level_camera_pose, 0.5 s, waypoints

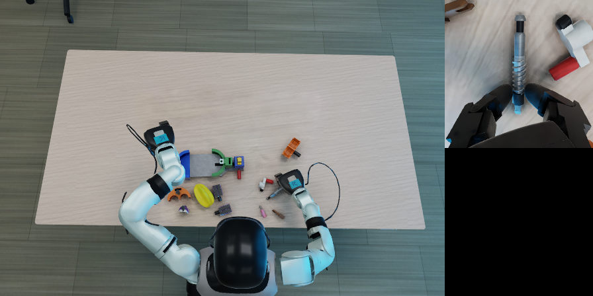R 257 1190 210, -2 100 0, -61 -1 80, 15, tips -10 71 124, -9 93 122, -47 42 56. L -166 944 298, -1 100 -1, -16 1 99, 94, tips 19 25 124, 20 136 130, 46 40 54. Camera 1200, 1 95 30, 100 -1 0
R564797303498600500439499580015t500500500i500500500m500500500 L459736324499600499484501599094t500500500i500500500m500500500

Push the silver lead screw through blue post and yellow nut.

R563790305497600505444494583000
